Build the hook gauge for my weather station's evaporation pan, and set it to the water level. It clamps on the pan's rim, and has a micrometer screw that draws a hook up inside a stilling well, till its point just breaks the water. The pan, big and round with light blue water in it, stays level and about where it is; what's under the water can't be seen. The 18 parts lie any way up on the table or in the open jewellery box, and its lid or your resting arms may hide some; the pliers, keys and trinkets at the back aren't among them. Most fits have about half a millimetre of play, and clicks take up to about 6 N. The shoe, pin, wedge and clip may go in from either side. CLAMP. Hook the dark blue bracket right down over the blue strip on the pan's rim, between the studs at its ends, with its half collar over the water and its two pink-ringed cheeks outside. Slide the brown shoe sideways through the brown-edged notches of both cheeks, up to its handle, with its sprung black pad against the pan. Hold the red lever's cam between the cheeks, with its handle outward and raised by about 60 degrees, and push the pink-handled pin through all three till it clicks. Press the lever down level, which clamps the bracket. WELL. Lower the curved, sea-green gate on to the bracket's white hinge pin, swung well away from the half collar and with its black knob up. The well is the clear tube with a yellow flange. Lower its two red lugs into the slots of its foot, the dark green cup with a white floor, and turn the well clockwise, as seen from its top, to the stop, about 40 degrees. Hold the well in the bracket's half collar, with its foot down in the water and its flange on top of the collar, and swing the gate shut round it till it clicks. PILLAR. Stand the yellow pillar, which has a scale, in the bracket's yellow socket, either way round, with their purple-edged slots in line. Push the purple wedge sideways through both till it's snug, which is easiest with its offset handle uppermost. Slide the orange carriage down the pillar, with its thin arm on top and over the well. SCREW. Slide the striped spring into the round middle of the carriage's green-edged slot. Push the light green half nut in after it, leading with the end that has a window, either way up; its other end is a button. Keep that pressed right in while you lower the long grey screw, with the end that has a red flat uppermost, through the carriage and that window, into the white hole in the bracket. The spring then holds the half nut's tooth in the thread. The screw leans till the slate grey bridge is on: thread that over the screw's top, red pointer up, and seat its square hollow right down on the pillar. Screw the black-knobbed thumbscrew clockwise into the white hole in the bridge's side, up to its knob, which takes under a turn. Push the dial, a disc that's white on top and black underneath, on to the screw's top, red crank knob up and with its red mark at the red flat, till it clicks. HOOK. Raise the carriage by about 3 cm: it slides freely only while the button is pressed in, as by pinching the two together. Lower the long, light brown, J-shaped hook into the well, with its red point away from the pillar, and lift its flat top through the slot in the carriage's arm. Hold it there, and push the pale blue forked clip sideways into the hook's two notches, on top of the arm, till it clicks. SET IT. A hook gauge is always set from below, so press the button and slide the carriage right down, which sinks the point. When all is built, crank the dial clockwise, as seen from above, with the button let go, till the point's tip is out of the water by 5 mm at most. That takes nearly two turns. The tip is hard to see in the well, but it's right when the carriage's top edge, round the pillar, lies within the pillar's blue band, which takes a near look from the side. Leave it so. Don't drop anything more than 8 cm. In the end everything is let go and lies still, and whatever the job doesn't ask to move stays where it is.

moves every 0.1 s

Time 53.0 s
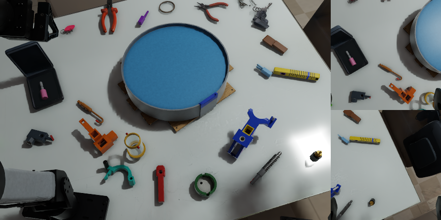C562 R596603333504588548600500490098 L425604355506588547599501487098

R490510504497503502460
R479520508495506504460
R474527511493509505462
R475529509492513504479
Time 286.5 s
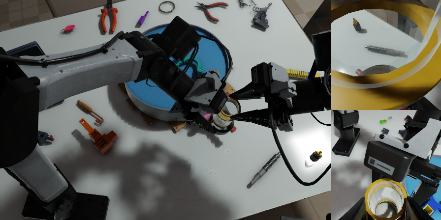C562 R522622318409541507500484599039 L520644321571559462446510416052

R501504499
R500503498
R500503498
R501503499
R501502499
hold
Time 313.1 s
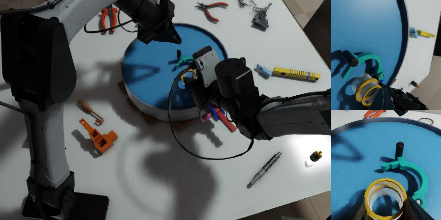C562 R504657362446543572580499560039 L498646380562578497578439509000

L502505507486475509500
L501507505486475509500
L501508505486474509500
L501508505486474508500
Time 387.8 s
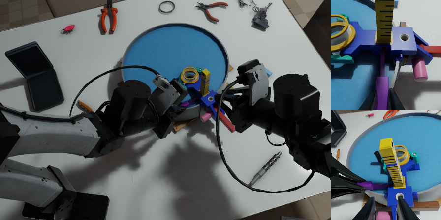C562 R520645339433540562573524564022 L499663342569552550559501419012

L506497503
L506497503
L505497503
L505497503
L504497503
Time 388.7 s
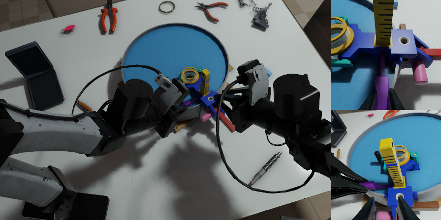C562 R520645339433540562573524564022 L500663343569552550559500419012

L501497501
L501497501
L501497501
L501498501
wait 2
L503500503501500498490
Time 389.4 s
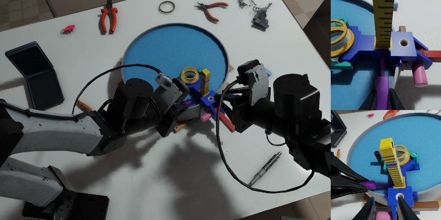C562 R520645339433540562573524564022 L501662343569551551559500419012

L506502505502500497490
L508503506
L508502506
L509500506
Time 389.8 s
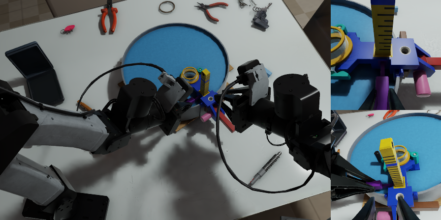C562 R520645339433540562573524564022 L503663345570549551559501419012

L509500507
L506501505
L505501504
L505501504
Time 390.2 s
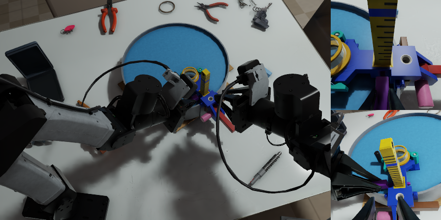C562 R520645339433540562573524564022 L506662347570549551559501419012

L506501504
L506499505
L506497505
L504497503
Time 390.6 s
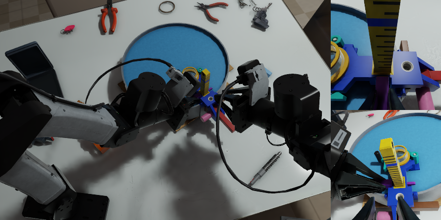C562 R520645339433540562573524564022 L507662348570550551559501419012

L503497502
L503497503
L503497503
L503497502
L503497502
L503497502
L503497503
L503497503
L503497502
L503497502
L503497502
L503497502
L502498502
L501499501
L501499501
hold
hold
L501499501
hold
hold
L501499501
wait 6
L501499501500500500514
L501499500500500500509
L501499500500500500506
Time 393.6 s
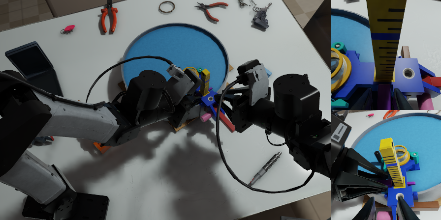C562 R520645339433540562573524564022 L508661349570548552559501419022

L498504497
L498506496
L498505496
L498505496
L498505496
L498505496
L498505497
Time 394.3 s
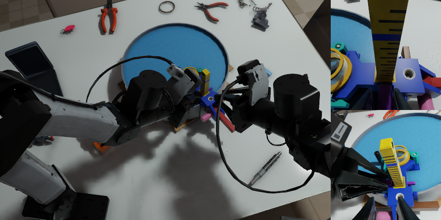C562 R520645339433540562573524564022 L508661349570549552559501420021

L498504497
L498504497
L498504497
L498503498
L499502499
hold
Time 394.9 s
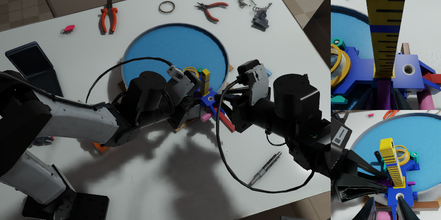C562 R520645339433540562573524564022 L508662349570549552559501420021

hold
R502485499499502502540 L492495495
R504470498499504503540 L484490490
R504454500501505505528 L480482489
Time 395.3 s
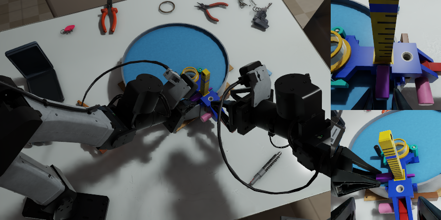C562 R521643337434543561574527561064 L504662346568552551559500420021

R499446493497507504510 L477470502502497499500
R496453482490507501500 L474462514502495500500
R493466481489507499500 L476457527502493500500
R492476487491507498500 L485450536503493500500
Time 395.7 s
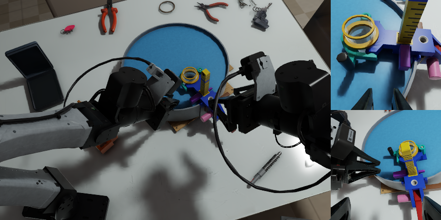C562 R520632331436552557576532556071 L494659346562559552564500423021

R493489490491507496500 L492449538504493499500
R492496490491505494500 L489449537503493500500
R489499492491504492500 L485451536501493501500
R488501493491503491500 L484450535502493501500
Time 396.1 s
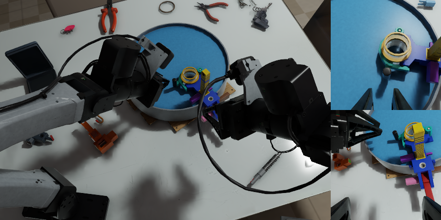C562 R516632324443566550581531550071 L487649356551566554572501431021

R483502494493503490500 L483448533502493501500
R480503495494502489500 L480452530500493502500
R479504496495501489500 L479455529500493503500
R475506499497500488500 L477456526499493503500
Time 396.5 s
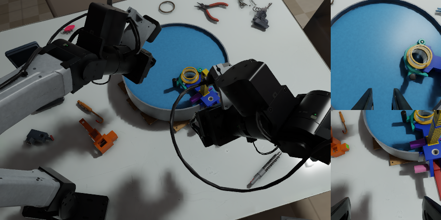C562 R509635320452577542583525550071 L479639363542573554578501438021

R469508500498499488500 L474457523499492503500
R467509500499498488500 L474457523499492503500
R465512502500498489500 L484466519502495501500
R463512504501497490500 L493476515504498500500
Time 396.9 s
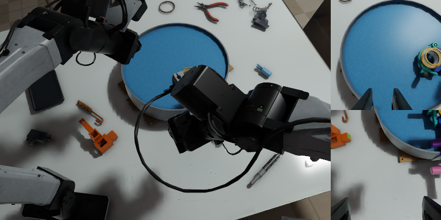C562 R498638318460584537583516554071 L472631367535577553582501443021

R462514505501497490500 L497485510504499500500
R463516505502496491500 L498487509504500500500
R462518506503496493500 L498486510504499499500
R463518506503496493500 L498485510504499499500
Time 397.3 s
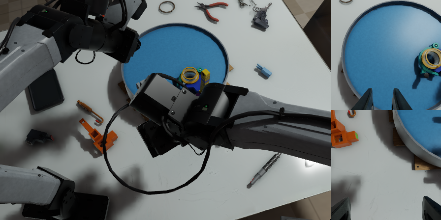C562 R486643318465587535581510558071 L472630367535577553582501443021

R462520506503495494500 L498488508504499499500
R462521507503495495500 L498493504
R463523507503494495500 L499497502
R462524507504494496500 L499497502
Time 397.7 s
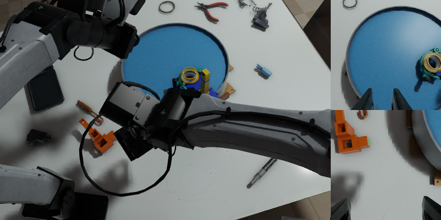C562 R474650319467588533578506562071 L472628369535576555583502444021

R462526507504494497500 L500497501
R464527507504494497500 L500497501
R466527507504494497500 L501497501
R470526507504494498500 L500498500
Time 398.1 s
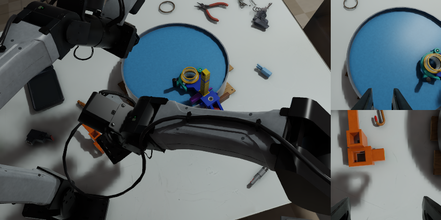C562 R461659321466588533574503567071 L472628369535576555583502444021

R474523506503495498500 L500498500
R479520506503496498500
R485514504503497498500
R487513503503497499500
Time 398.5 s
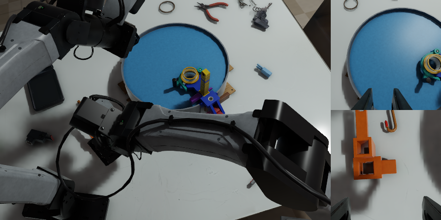C562 R455664322466588533572502569071 L472628369535576555583502444021

R487512503503497499500
R488514504502497499500
R489515504502497498500
R490514503502498498500
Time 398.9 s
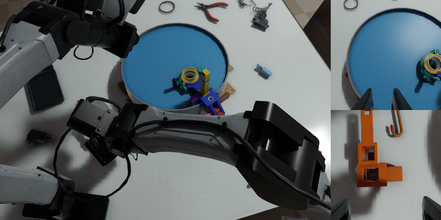C562 R453666322465587533571502571071 L472628369535576555583502444021

R490513503502498499500
R490513502502498499500
R491512502502498498500
R493511501501498498500
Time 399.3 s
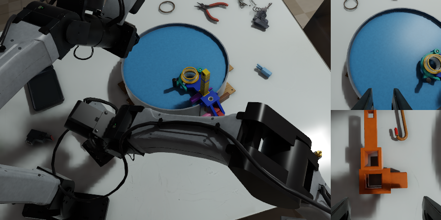C562 R451668323464587533570502571071 L472627369535576555583502444021

R495509501
R496508501
R497508501
R497509501
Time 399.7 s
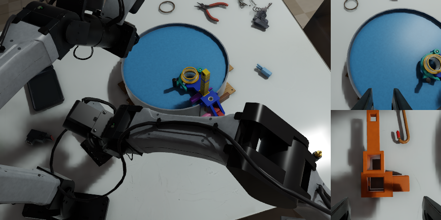C562 R450668323464587534570501572071 L472627369535575556583503444020

R499509500
R500506500
hold
hold
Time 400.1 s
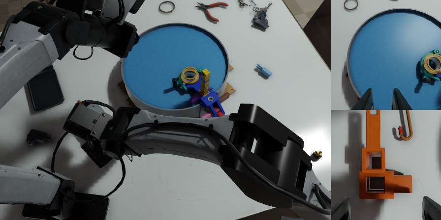C562 R450670323465588533569500572071 L472627369535575556583503444020

hold
hold
hold
R497505504500500501507
R495509506500501501507
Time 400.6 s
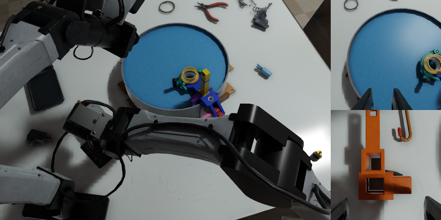C562 R449671323465587534569500572076 L472627369535575556583503444020

R495513508
R497514508
R498510507
R498507507
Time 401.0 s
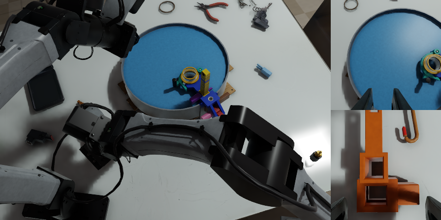C562 R448674324465588534569500572077 L472627369535575556583503444020

R497505507
R497507507
R498509508
R499509507
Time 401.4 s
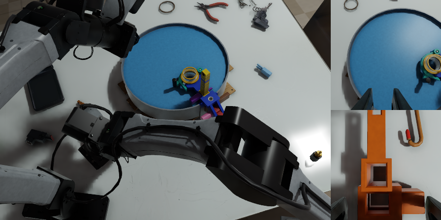C562 R446676324465587534569500573077 L472627369535575556583503444020

R500506507
R500503507
R500500507
R501500507
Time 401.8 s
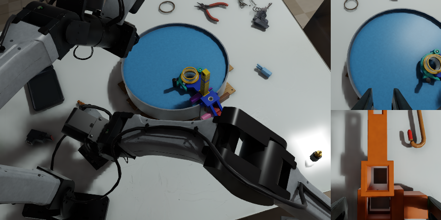C562 R446677324465587534568500573077 L472627369535575556583503444020

R502502506
R502502506
R502502506
R503502505
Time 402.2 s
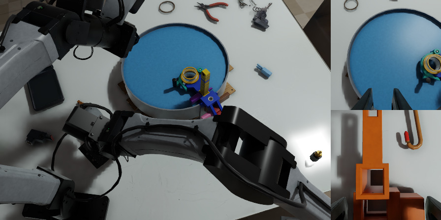C562 R446677326465587534569500572077 L472627369535575556583503444020

R501501502
hold
R499501498
R499500498
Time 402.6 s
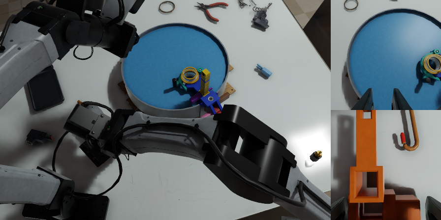C562 R446677326465587534569500572077 L472627369535575556583503444020

hold
hold
R500500499500500500468
R500500499500500500468
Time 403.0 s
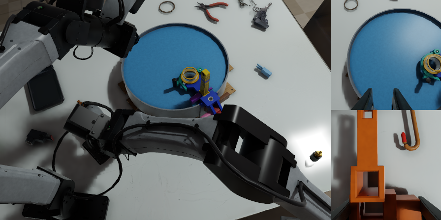C562 R446677326465587534569500572060 L472627369535575556583503444020

R500500499500500500485
R500500499500500500487
R500500499500500500487
R500500499500500500487
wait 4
R504486498500499499490
R507471497499497499490
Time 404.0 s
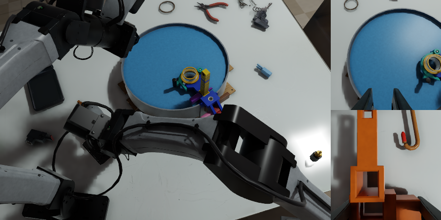C562 R447677326465588533569500572060 L472627369535575556583503444020

R506470497
R511459496500494500490
R517450495500492501490
R523440495500489501490
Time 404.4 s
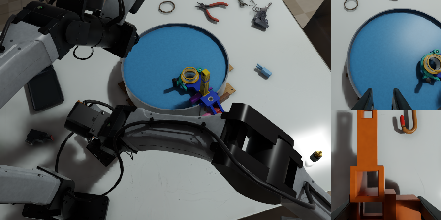C562 R451673323469591528565498576060 L472627369535575556583503444020

R518446498500492502490
R522450499501492502490
R528457496500491500490
R534455493499490498490
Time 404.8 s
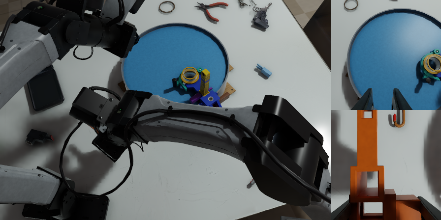C562 R458662321469592524558498581060 L472627369535575556583503444020

R525458497500492500490
R525456498502493502490
R531459496501493500490
R539458496501492498490
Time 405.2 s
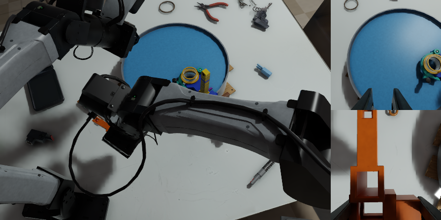C562 R466653320471593521552497585060 L472627369535575556583503444020

R529462499502494501490
R530463501502495501490
R535465501502496499490
R542464503502496498490
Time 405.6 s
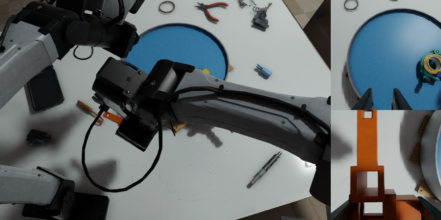C562 R475645321473594521548495588060 L472627369535575556583503444020

R532467503503497500490
R532468506504499501490
R536471508504501500490
R543470512503503499490
